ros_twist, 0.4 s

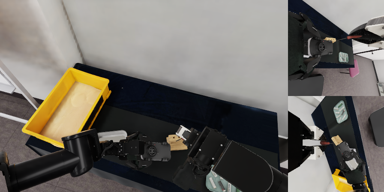R 523 -46 288, 46 13 -88, 20 95 25, 21. L 445 70 192, 38 -63 -68, -93 -29 -24, 76. Camera 179 20 1058, 51 17 -84, 31 -95 0

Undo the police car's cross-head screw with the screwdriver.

right_twist: {linear: {x: -0.121, y: -0.023, z: 0.066}, angular: {x: 0.16, y: 0.07, z: -0.20}}
right_gripper: {position: 0.000}
left_twist: {linear: {x: 0.000, y: 0.000, z: 0.000}, angular: {x: 0.00, y: 0.00, z: 0.00}}
left_gripper: {position: 0.036}
